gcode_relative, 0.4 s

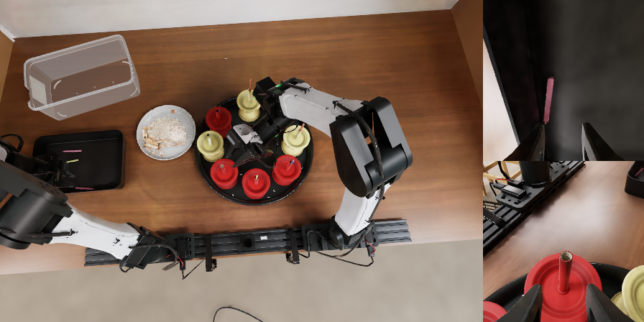R 210 24 129, -47 77 -44, 86 51 -1, 31. L 201 490 58, -1 -16 -99, 100 2 -1, 24. Camera -8 11 812, 29 -1 -96, -7 -100 -1

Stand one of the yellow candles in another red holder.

T1 G91 G1 X0.0 Y0.0 Z0.0 A0.0 B0.0 C0.0 S32.4
T2 G91 G1 X-0.2 Y2.9 Z-20.3 A0.0 B0.0 C0.1 S23.6
